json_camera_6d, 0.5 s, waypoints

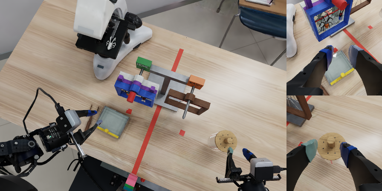R 274 162 624, -4 -69 73, 100 -4 2, 35. L -132 62 616, 77 -35 54, 53 82 -22, 24. Camera 820, 0 -26 -96
{"right": {"position": [0.274, 0.162, 0.624], "rotation": [-0.010, -0.726, -0.687, 0.999, -0.037, 0.024], "gripper": 0.035}, "left": {"position": [-0.132, 0.062, 0.616], "rotation": [0.365, -0.453, -0.813, 0.528, 0.820, -0.220], "gripper": 0.024}}

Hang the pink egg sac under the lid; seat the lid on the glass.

{"done": true}
